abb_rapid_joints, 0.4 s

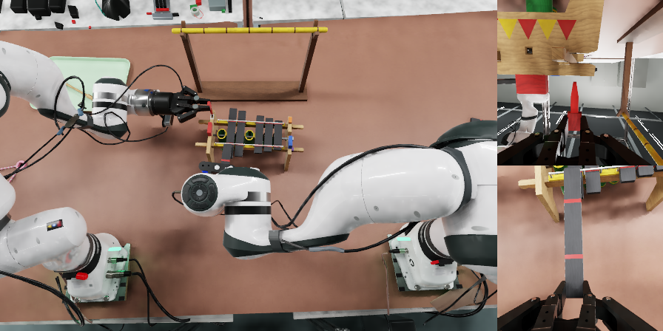R joints 90 25 -10 -105 -10 131 97, 131 113 166, 20 0 -98, -14 -99 -2, 27. L joints 18 33 -32 -128 -87 106 -24, 447 153 202, -9 -100 1, 100 -9 -1, 19. Camera -90 16 1039, 36 1 -93, -3 -100 -2
T_ROB_R: MoveAbsJ [90.1,24.5,-9.6,-104.8,-9.8,130.7,96.7], vmax, fine, tool0;
T_ROB_R: g_MoveTo 26.7;
T_ROB_L: MoveAbsJ [17.9,33.0,-31.8,-128.3,-87.1,106.4,-24.1], vmax, fine, tool0;
T_ROB_L: g_MoveTo 19.4;

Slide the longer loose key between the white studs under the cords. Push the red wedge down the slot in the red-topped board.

T_ROB_R: MoveAbsJ [91.7,30.4,-9.5,-98.2,-10.9,128.8,98.0], vmax, fine, tool0;
T_ROB_R: g_MoveTo 0.0;
T_ROB_L: MoveAbsJ [18.1,33.0,-31.8,-128.3,-87.1,106.3,-24.1], vmax, fine, tool0;
T_ROB_L: g_MoveTo 0.0;
